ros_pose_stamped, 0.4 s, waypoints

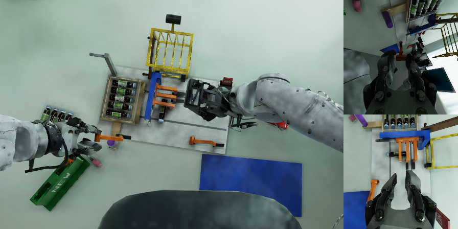R 444 -53 79, 13 72 -69, 98 -18 0, 21. L 335 193 169, 18 -63 -76, 93 -15 34, 22. Camera 183 5 1028, 24 0 -97, 0 -100 0
right_pose: {position: {x: 0.4436, y: -0.0526, z: 0.0788}, orientation: {x: -0.705, y: -0.588, z: -0.304, w: 0.255}}
right_gripper: {position: 0.0206}
left_pose: {position: {x: 0.3349, y: 0.1932, z: 0.1692}, orientation: {x: 0.749, y: 0.565, z: -0.126, w: 0.323}}
left_gripper: {position: 0.0224}

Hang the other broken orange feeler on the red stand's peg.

right_pose: {position: {x: 0.4445, y: -0.0211, z: 0.0657}, orientation: {x: -0.702, y: -0.597, z: -0.296, w: 0.251}}
right_gripper: {position: 0.0216}
left_pose: {position: {x: 0.3350, y: 0.1932, z: 0.1690}, orientation: {x: 0.748, y: 0.565, z: -0.126, w: 0.323}}
left_gripper: {position: 0.0085}
